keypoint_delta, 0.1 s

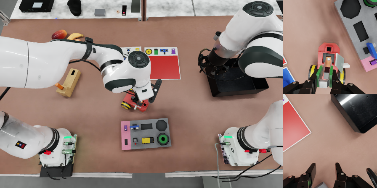R 312 642 361, 0 100 1, 84 0 -54, 42. L -20 751 275, -1 100 1, -40 1 -92, 28. Camera 936, -2 93 36, 100 2 0

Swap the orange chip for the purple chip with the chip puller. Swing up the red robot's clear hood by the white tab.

R500500500504500498496500502 L486406479515500509484499497
